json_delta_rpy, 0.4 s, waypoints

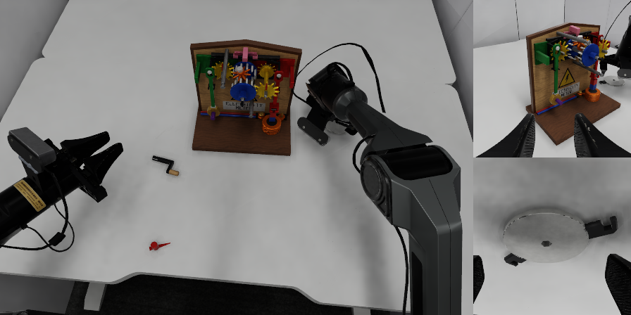R 540 -237 41, 37 -33 -87, 66 75 0, 91. L 296 203 220, 82 -54 -17, -55 -83 0, 28. Camera 16 -43 702, 50 5 -87, 10 -99 0

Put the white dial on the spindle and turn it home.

{"right": {"position": {"x": 11.5, "y": -11.1, "z": -26.3}, "rotation": {"roll": -0.1, "pitch": -0.3, "yaw": 0.6}}, "left": {"position": {"x": -0.1, "y": 0.3, "z": -0.1}, "grip": 0.29}}
